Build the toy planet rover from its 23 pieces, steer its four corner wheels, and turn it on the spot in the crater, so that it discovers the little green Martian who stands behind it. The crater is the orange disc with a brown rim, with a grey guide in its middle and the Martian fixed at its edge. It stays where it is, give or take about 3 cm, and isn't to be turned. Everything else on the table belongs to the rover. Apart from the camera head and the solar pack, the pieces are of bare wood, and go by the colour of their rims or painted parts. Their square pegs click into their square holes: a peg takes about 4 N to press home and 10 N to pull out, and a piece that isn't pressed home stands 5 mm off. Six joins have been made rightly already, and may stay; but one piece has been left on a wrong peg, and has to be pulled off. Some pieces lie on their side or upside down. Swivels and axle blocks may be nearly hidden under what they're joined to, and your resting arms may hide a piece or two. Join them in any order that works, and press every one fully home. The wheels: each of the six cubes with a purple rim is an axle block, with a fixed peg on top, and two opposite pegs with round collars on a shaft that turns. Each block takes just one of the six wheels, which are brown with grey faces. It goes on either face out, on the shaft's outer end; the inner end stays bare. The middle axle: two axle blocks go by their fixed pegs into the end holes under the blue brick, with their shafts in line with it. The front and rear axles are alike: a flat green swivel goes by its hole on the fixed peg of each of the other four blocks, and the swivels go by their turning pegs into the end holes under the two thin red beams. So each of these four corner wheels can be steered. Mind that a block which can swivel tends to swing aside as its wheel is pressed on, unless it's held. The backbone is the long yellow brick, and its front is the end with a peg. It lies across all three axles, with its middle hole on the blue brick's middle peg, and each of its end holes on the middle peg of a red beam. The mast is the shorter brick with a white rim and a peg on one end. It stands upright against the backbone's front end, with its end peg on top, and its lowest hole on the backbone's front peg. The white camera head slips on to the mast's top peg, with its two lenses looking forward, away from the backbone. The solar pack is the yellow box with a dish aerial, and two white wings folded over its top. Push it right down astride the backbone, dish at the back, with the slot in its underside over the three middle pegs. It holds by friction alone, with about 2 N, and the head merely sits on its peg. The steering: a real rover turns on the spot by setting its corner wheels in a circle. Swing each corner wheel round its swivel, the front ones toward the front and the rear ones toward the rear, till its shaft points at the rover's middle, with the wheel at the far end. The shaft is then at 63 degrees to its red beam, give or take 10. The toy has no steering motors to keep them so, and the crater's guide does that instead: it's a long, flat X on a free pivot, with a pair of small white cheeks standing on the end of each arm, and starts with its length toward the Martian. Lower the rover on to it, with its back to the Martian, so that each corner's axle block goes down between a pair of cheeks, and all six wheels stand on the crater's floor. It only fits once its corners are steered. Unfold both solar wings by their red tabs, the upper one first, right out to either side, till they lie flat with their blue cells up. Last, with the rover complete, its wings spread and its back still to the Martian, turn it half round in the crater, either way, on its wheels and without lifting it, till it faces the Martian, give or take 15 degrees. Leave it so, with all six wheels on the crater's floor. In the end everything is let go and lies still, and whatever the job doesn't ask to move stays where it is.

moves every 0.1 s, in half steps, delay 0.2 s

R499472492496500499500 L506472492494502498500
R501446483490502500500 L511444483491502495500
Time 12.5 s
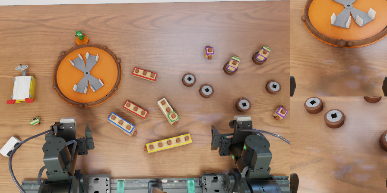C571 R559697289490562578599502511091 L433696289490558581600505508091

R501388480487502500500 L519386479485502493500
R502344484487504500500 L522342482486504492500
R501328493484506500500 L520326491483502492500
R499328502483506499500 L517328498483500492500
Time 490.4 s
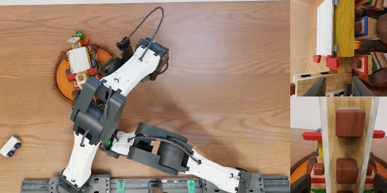C571 R440697323471500596596497529065 L455684334416550522553583516028

hold
R500500500500500500469
R500500500500500500469
R500500500500500500485
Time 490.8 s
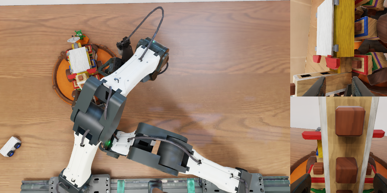C571 R440697323471501596596497529048 L455684334416550522553583516028

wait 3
L494502501
L488504503
L478508503
L468512502497502500500
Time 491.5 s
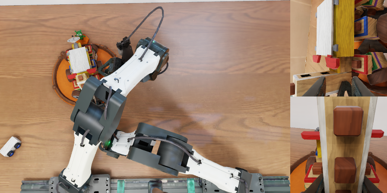C571 R441697323472501596596497528034 L455684334416550522553583515028

L456510501495502503500
L452504500495502503500
L459500501496504505500
L464498500496504505500
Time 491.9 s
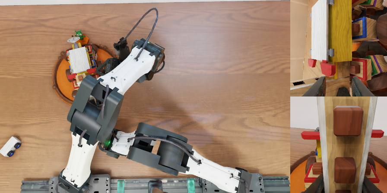C571 R441697323472501596596497528034 L451687335417552522555582515028

L474496497498504506500
L480494497498502506500
L484492498
L486492499
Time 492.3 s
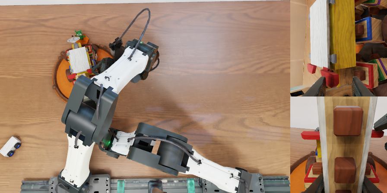C571 R441697323472501596596497528034 L448688335417552522555583512028

L486492499
L486492499
L488494498
L493496499
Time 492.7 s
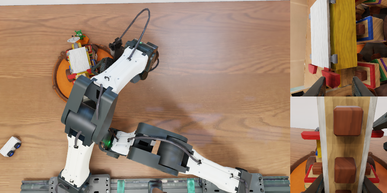C571 R441697323472501596596497528034 L447687335417551522554583512028

L496498499
hold
hold
hold
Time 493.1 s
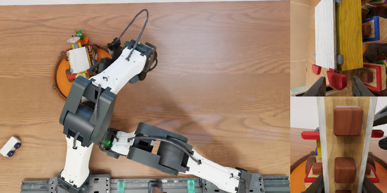C571 R441697323472501596596497528034 L446687335416550522553584512028

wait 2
L498496499502500494500
L496490499504500488500
L491476498507498478500
L488468496508498468500
L481462492508498458500
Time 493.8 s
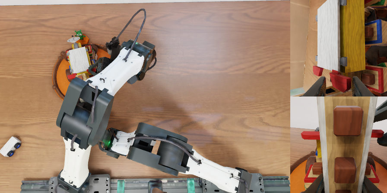C571 R441697323472501596596497528034 L446685336419553525557580516028

L473462489507500452500
L467466484505502448500
L465474483502506446500
L465486480501510444500
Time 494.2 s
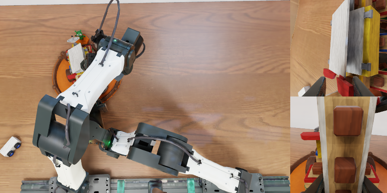C571 R441697323472501596596497528034 L440675335433567530574561528028

L465496480500512442500
L466508478502514440500
L469514481504514437500
L474524482505516435500
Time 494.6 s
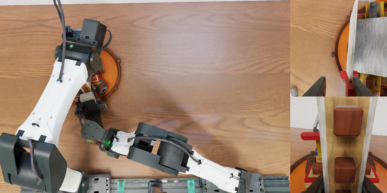C571 R441697323472501596596497528034 L429670332453580536587536533028

L480530484509518433500
L486538486512520433500
L489540488513520432500
L496544492516522431500
